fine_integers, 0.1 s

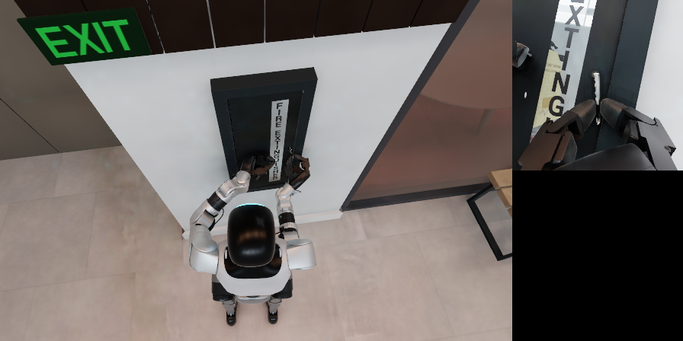R 408 -154 954, 86 33 38, 27 -94 21, 3, tips -10 83 129, -9 93 125, -48 46 59. L 358 -78 991, 6 -99 -11, 100 6 -1, 0, tips -1 80 121, 0 85 127, 45 45 60. Camera -199 -20 1946, 48 1 -87, -2 -100 -2
40824,-15396,95426,-16104,-4990,-25144,345,-1001,8263,12899,-903,9329,12463,-4814,4597,5861,35818,-7821,99067,12395,13256,-11249,0,-80,7954,12149,35,8539,12745,4536,4545,6007

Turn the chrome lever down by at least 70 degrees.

40714,-14601,95328,-15979,-4673,-24910,0,-1003,8246,12905,-908,9344,12469,-4814,4597,5858,36227,-7495,99081,12274,13343,-11061,0,-95,8020,12115,35,8538,12744,4535,4545,6006
